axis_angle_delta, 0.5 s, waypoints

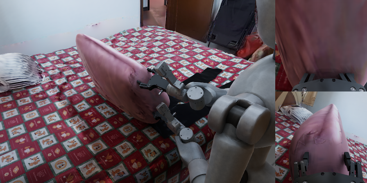R 456 174 391, 98 18 -1, 17 -88 44, 69. L 476 87 167, 100 -8 2, -8 -87 48, 22. Camera -188 699 880, 66 -50 -56, -60 -80 0

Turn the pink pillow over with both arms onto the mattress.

right position: -3.2 -2.2 0.2; rotation: 0.43 0.46 0.77 8.5; gripper: 6.9
left position: -1.4 3.2 0.2; rotation: -1.00 -0.03 0.09 12.1; gripper: 0.0
